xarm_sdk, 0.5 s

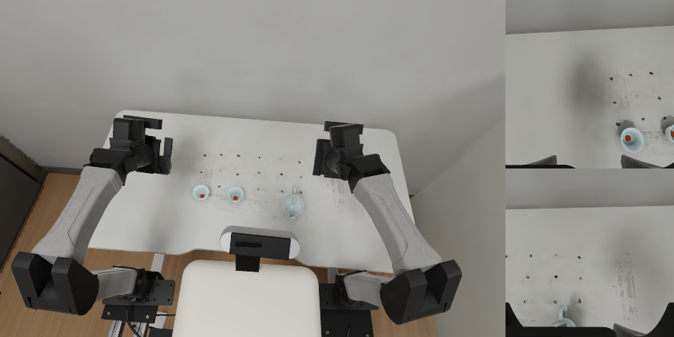R 324 -241 230, 64 -3 -77, -6 -100 -2, 53. L 329 262 220, 63 -9 -77, -13 -99 1, 74. Camera -95 -11 954, 50 -1 -87, 2 -100 3
right.set_servo_cartesian([323.5, -241.2, 229.6, -178.8, -39.9, -4.5])
right.set_gripper_position(605)
left.set_servo_cartesian([329.1, 262.4, 219.6, 179.4, -39.6, -6.8])
left.set_gripper_position(850)

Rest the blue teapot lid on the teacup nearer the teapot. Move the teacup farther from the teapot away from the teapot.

right.set_servo_cartesian([287.8, -197.7, 165.9, -180.7, -25.5, -12.4])
right.set_gripper_position(456)
left.set_servo_cartesian([319.8, 218.6, 151.6, 179.6, -29.0, -14.1])
